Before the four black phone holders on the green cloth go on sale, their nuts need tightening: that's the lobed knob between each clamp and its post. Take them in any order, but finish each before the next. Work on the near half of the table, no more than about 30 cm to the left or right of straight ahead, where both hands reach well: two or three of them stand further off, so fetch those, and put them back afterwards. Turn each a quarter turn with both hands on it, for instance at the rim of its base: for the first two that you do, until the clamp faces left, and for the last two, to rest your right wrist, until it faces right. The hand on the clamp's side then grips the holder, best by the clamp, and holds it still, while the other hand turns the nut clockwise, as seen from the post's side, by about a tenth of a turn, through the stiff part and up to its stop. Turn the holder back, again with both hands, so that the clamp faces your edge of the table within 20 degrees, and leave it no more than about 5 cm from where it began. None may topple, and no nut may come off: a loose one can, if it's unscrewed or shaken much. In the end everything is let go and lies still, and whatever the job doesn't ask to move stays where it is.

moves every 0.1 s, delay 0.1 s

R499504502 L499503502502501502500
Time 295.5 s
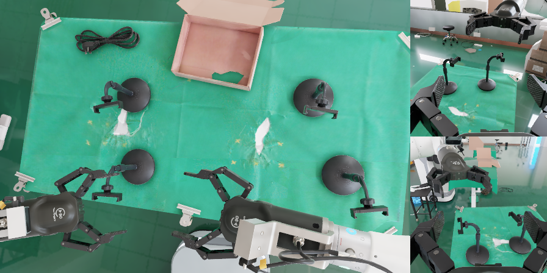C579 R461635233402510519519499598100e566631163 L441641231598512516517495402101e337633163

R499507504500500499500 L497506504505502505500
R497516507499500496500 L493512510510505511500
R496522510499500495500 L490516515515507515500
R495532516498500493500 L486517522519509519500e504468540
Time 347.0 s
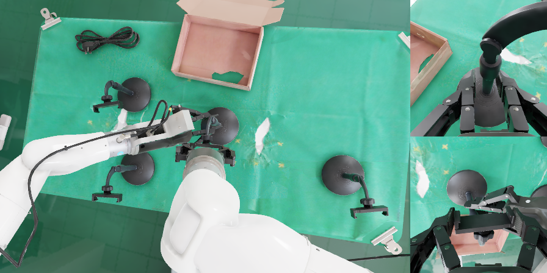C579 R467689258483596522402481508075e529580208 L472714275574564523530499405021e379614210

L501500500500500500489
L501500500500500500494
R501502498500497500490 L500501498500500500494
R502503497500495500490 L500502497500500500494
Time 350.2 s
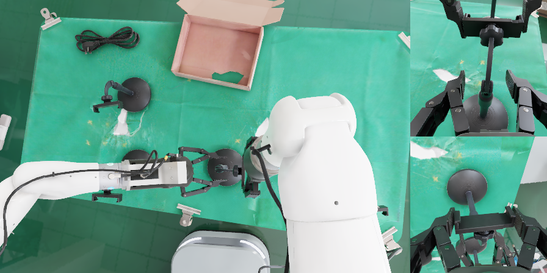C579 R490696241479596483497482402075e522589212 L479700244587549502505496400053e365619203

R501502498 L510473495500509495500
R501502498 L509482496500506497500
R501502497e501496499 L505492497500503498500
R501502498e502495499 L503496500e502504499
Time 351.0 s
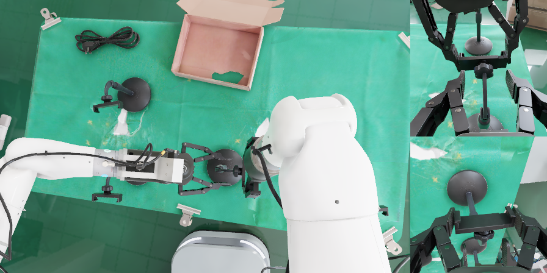C579 R491697241479596483497482402075e522588211 L483690243590542492493497400053e375620207

hold
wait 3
L502502500500500501490
L505503500500500501490
L509504500501500500493
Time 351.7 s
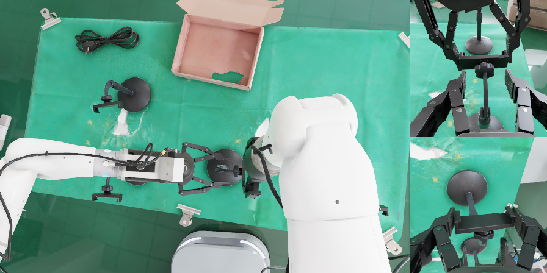C579 R491697241479596483497482402075e522588211 L483691244590543492493496400046e375620207

L512506499
L511505497500501500491
L508503498500501500491
L505501499500500500480
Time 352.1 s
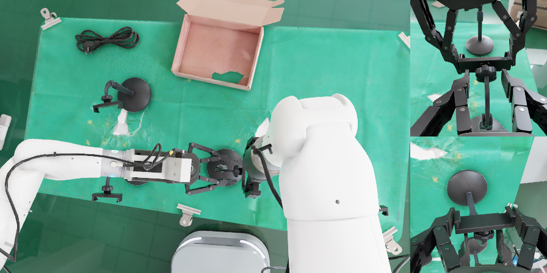C579 R491697241479596483497482402075e522588211 L486693244590543493493497400037e376621207

L503500498500500500484
L501500499500500500480
L502499500500501499485
L502499500503501499486
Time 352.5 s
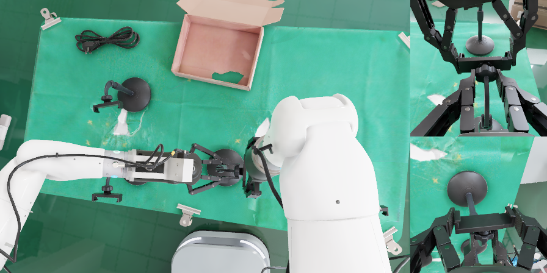C579 R491697241479596483496482402075e522588211 L486693243590543492493497400027e375621206

L503499499506500499486
R498500499 L500499500512500499490
R497500499 L499499501518500499490
R496500499 L498500501521500499490
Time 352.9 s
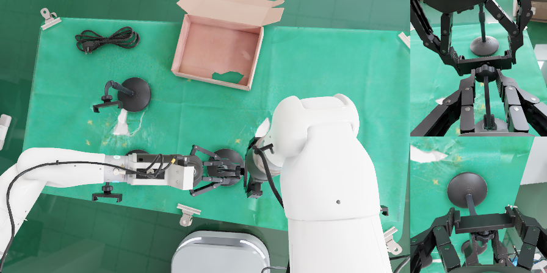C579 R492697241480596483496482402075e522588211 L487693243590543498493511401027e370621204

R496500499 L498500501523499498490
R496500499 L498500502523499498490e474522473
R496500499 L498500501522499498490
R496500499 L499500501523499498490
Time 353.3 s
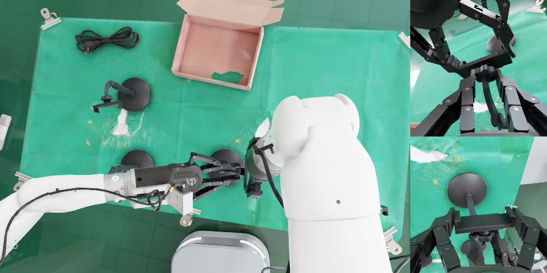C579 R492697241479596483496482402075e522588211 L487693244591540512492544411027e359627195

R497500499 L499500501522499498490
R497500499 L499500501519499498490
R497500499 L500501501516499498490
R497500499 L500501501510500498490
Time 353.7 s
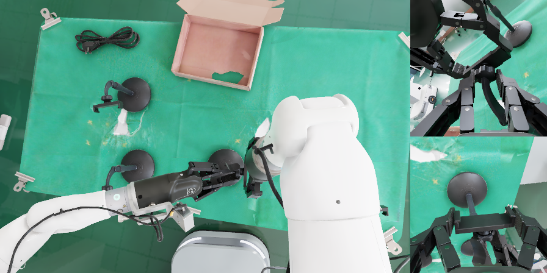C579 R492697241479596483496481402075e522588211 L487692244592532523494570429028e355637184

R497500499 L500501501505500499490
R498500499 L501500501504500500514
R498500499e499495500 L501500501503500500513
R498500499e499495500 L500500501501500500518
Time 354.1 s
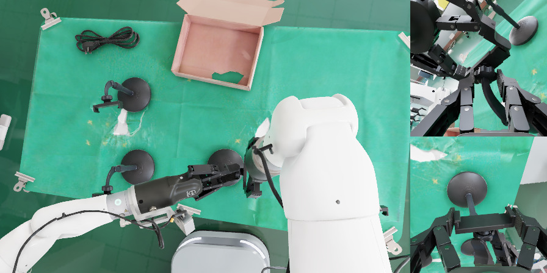C579 R491697241479596483496481402075e522588211 L487691245592528527495577436036e355641180

L500502499500500500511
L495500498500500500513
L489499497500500500508
L483505499493497500505
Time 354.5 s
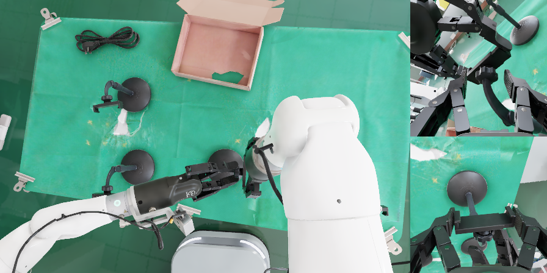C579 R491697241479596483496481402075e522587211 L486691244592528527495577436052e353640179

L481513501486494501500
L484525505479491502500
L488531509474488503500
L492534507473487503500
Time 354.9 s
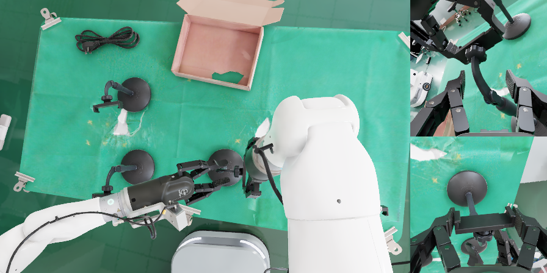C579 R491697241479596483496481402075e522587211 L480699244589536528502557418053e351636181

L495532506474488503500
L497532503475488503500
L499530504476488503500
L500524503480491502492
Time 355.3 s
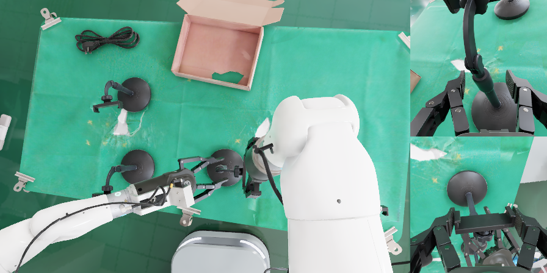C579 R491697241479596483496481402075e522587211 L477714244582552526519520404053e354629190

L500518504484493502492
L501511503489495501475
L502506501494498501479
L502503500497499500473
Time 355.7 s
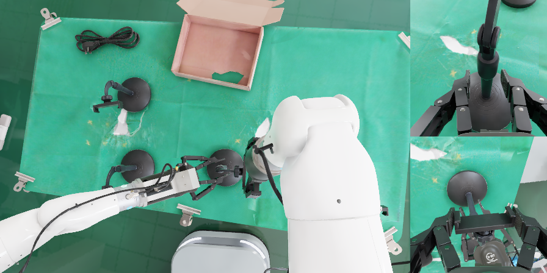C579 R491697241479596483496481402075e522587211 L476722244578559523528500404035e359624197

L502500501500500500483
L501500501500501500487
L501500501500501500494
R499497500500502500490 L501497503500500500494
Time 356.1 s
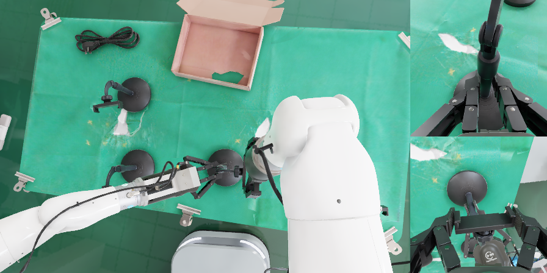C579 R491697241479596483496481402075e523587211 L476722244577559522528498404016e360624198

R498494500500505500490 L501494505500500500494
R498494502500511500490 L500493510500500500504
R497493504501516500490 L500492516
R495495506501522501490 L500494521
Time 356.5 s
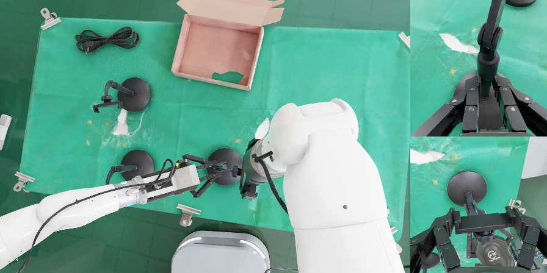C579 R489696241478596485481481404075e528584209 L475721247577560521528498404016e362622200

R494496507501526501490 L500495523500500501500
R491496508501528501490 L500496524
R489496509501528501490 L500496525e511499507
R487496510501528500490 L500497525501499501500e511501505
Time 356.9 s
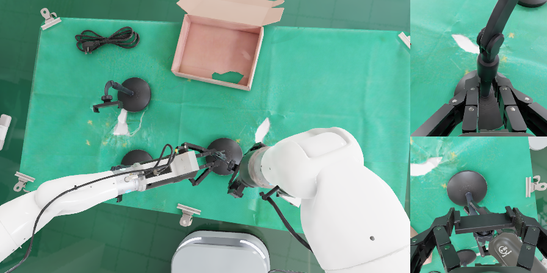C579 R486696243474596494448481417075e537580205 L474721254576561521529497404016e365620202

R486496511501528500490 L500497524
R484496512502527500490 L499497523
R482495514502528501490 L499496524500500501500
R481495515502527500490 L499497523
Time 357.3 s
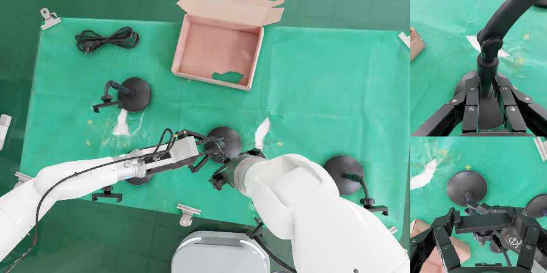C579 R479696247474596507415480452075e538573203 L474721263575562522530497404016e371621205

R480496517502527500490 L499497523
R479496517502525499490 L499498521500499501500
R480496517501524499490 L500498519
R482496515501519499490e473493507 L499498516
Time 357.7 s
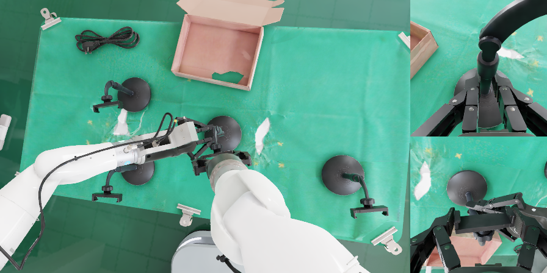C579 R472696254480596517402481491075e530567204 L473721271574564522530498405016e378622207

R485497513501515500490e479499506 L499498514
R490498508501509500490 L500499509
R492497506501505500490 L501499507
R494496504 L501498505
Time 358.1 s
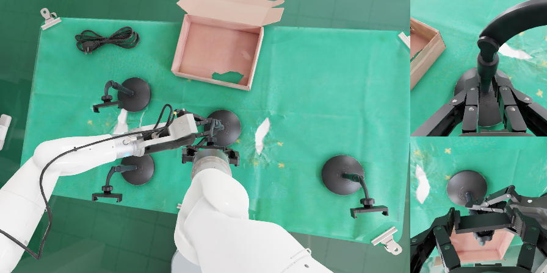C579 R468696257484596521402482507075e523566206 L472721274574564521530498404016e383623208

R496496503e501503501 L501498504
R496496502e502503501 L500498504
R496497502 L500499503
R496496502 L500498503
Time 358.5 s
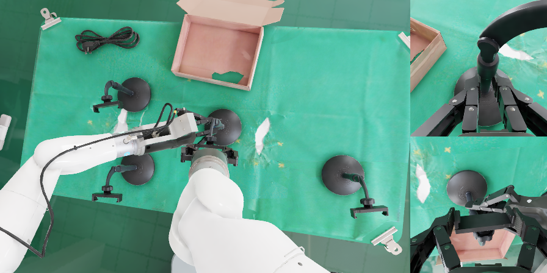C579 R468696258484596521402482507075e522566206 L472721275574564521530498405016e384623208

R496496502 L500498503
R496497502 L500499503
R496497501 L499499502
R496498500
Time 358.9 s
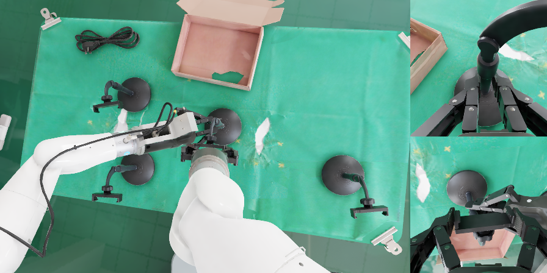C579 R468696258484596521402482507075e522566206 L472720275574563522530498405016e384623208

R496498500
R496498500
R497499500
R497499500
R496499500
R496499500
R497499500
R497499500
R496499500
R496499500 L499500501500500501526
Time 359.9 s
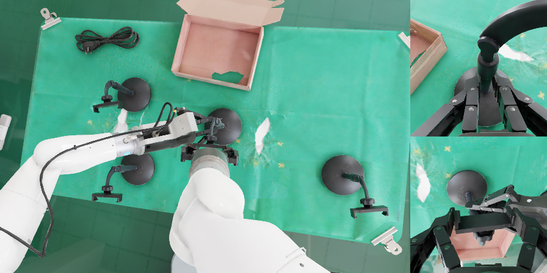C579 R469695258484596521402482507075e522566206 L473720275574563522530498405016e384623208

R497499500 L499500501500500501526
R502500502 L492494496500500501527
R506501503 L485491490500500500513
R508498503 L469484494500500501507
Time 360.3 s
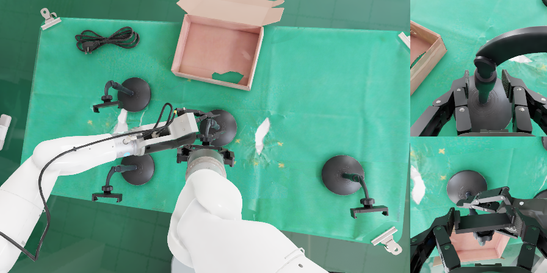C579 R466695258482596521402481507075e523566206 L472717273575563521530498404047e379620208

R510495503e511507500 L459481495
R517489504e519506497 L469484495
R524485505500502500490 L477491497
R538487507500504500490 L488497498
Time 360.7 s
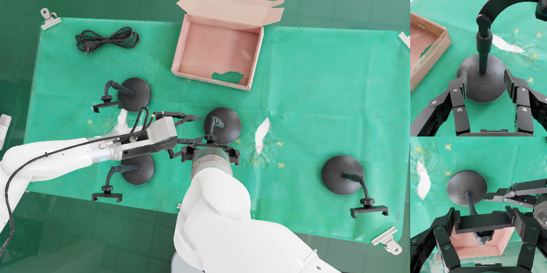C579 R471692258483596521402482506075e527567205 L462712271574563522530498405049e369614206

R545489511500504500490 L495500499
R555495513500505500490 L498501498
R557498514500506501490e536516487 L498502498e496502498
R557501516499506501490e532520489 L498502498
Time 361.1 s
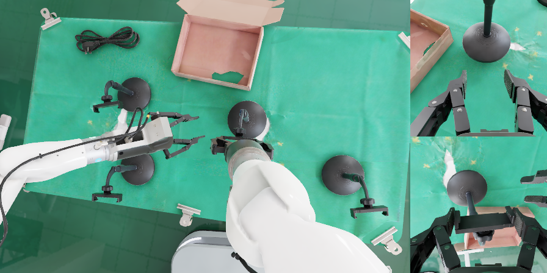C579 R492688264484596523402482511075e539568200 L460711272574564522530498405049e367613205

R558502516499505501490 L498502498
R556502517499505501490 L499501498
R554502518499505501490
R551502519500505500490
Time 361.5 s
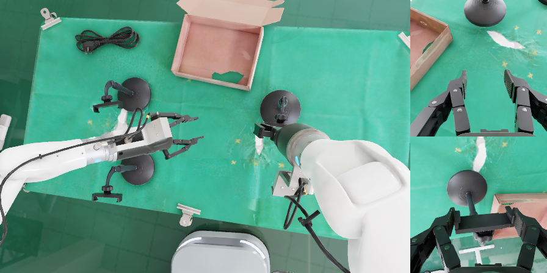C579 R513688271485596523403482515075e547574198 L459711271574564522530498405049e367613205

R547502518499505501490
R537507515499504501490
R526513513499503501490
R508520504
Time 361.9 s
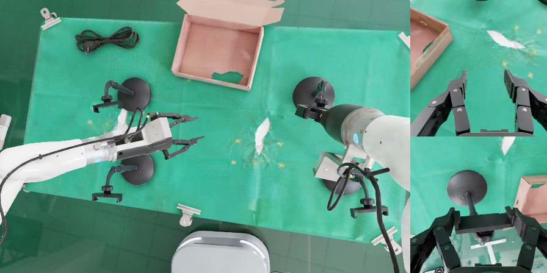C579 R533689279487596524404482520075e546580200 L459711271574564522530498405049e366613205

R500524501
R495519498
R499511500
R499505500500500500526
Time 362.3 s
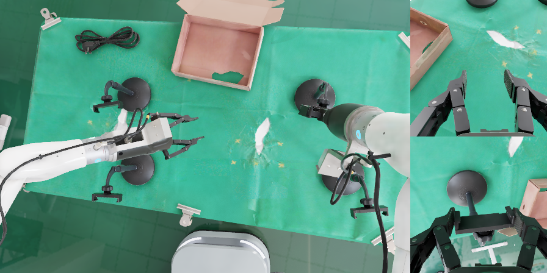C579 R534697280486596523404482520075e543586203 L459711271574564522530498405049e366613205

R499503500500500500526
R499502499500500500520
R500502498500500500506
R502502498
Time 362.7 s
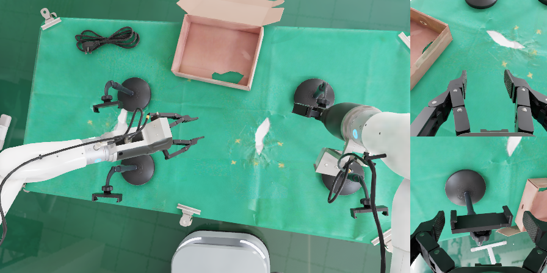C579 R532697280486596524404481520099e544586203 L459711271574564522530498405049e366613205

R503502498
R502502497
R501502497
hold
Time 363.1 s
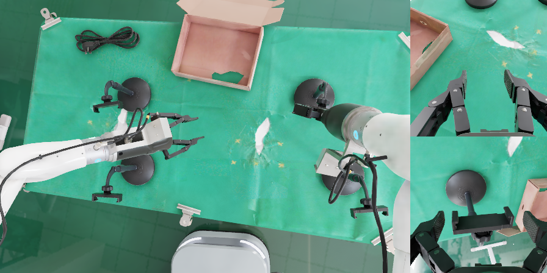C579 R533697280486596524404481520099e544586202 L459711271574564522530498405049e366613205

hold
hold
hold
hold
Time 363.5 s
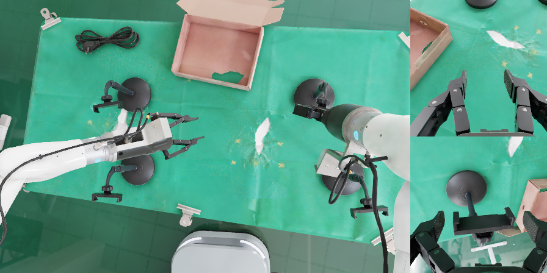C579 R533697280486596524404481520099e545585202 L459711271574564522530498405049e366614205

R501494499 L502500498
R501488497 L505501496501500499500
R504473492 L510501492501502498500
R508463487499499500500 L513502488500502498500
R519468471497496500500 L521502482500503497500
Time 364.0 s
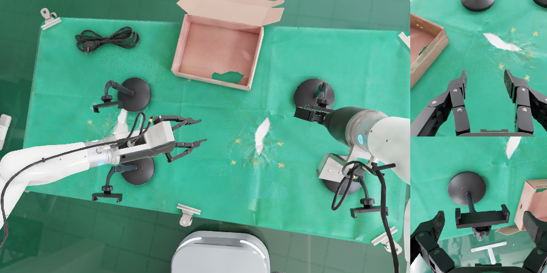C579 R535689276486596522404482520099e548581199 L463712268575563521528498404049e366615204

R524480455494492501500 L528502477501505496500
R530490444493491501500 L531504474501505495500
R529494444493492501500 L535504470500505495500
R530495443493491500500 L535504469500505495500
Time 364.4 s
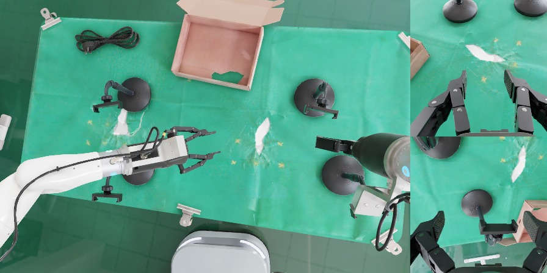C579 R545684255483598511402482507099e555577192 L475713258580557517522498402049e366620203

R530495443493491500500 L534503471501505495500
R528496445493491501500 L529503475500504496500
R527497447493492501500 L526503477500503497500
R522497457494494501500 L521501483501502497500
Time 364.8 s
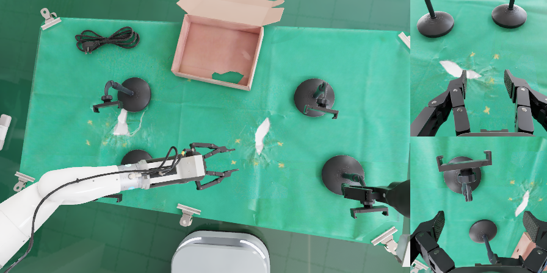C579 R556683232482598498402482495099e562576185 L486714248584553513516498401049e368625201

R517496466496495501500 L517501485500502498500
R508496480498497501500 L511502490500502499500
R504497488499498500500 L509500493e503507498
R501498495 L505500496
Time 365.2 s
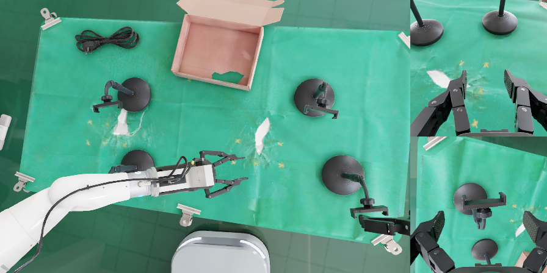C579 R561682221482598493402482490099e564574181 L491714244585551511514498401049e369628201

L502500497
hold
hold
hold
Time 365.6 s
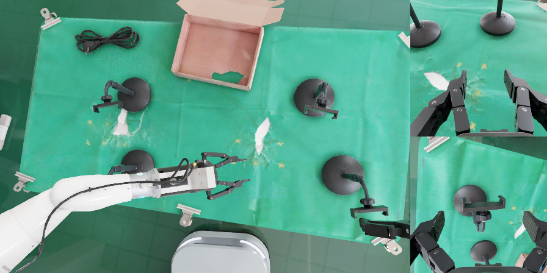C579 R562682220482598493402482490099e565574181 L491714243585551511514498401049e369629200

R499504502
R497509502
R494521502501500501500
R492529503
R493530501501500501495e504507497
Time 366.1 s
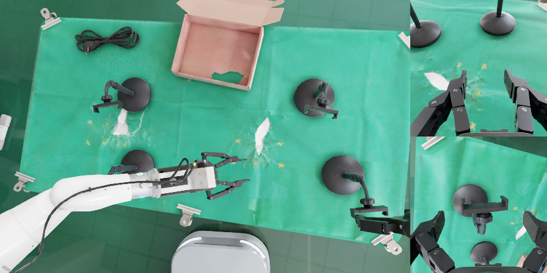C579 R560689222482598494402482490099e566576180 L491714243585551511514498401049e369629200

R493528499500500501495e502506499
R495518499500500500485
R496512499500500500488
R499506500500500500484
